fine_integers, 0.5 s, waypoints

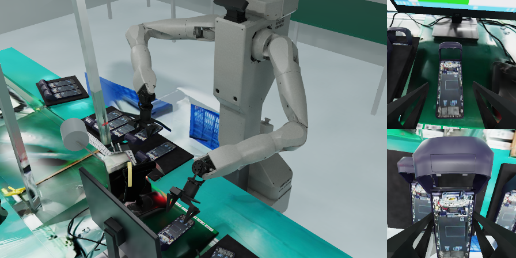R 522 -217 75, 21 1 -98, 10 -99 1, 75. L 801 312 82, 72 3 -69, 4 -100 0, 90. Base. Camera 1576 1148 1276, -60 -57 -56, -69 72 0
52212,-21746,7506,-31190,-1644,-3312,7467,80107,31193,8189,-28768,-648,-12245,8966,0,0,0

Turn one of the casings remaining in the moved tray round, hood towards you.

51527,-21769,7077,-30356,-5559,-3057,6792,73788,31292,9393,-28822,-517,-12154,8970,0,0,0
